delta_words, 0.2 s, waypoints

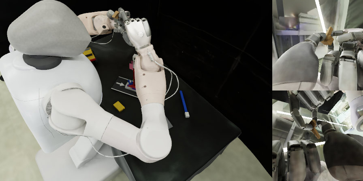R -67 405 687, -49 -5 87, -19 98 -5, 36, tips -48 -74 200, -44 -118 199, -22 -78 97, -3 -80 91, 16 -85 80. L -82 400 703, -14 -59 -80, 95 13 -27, 13, tips -40 85 192, -40 108 193, -25 78 97, -3 80 93, 15 86 83. Camera 950, -1 79 61, 100 1 0

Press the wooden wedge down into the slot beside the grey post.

R right 4 near 6 tipaway 0 open 2t501499500i500501500 L right 0 tipaway 0 close 13t500500500i500500500m500500500
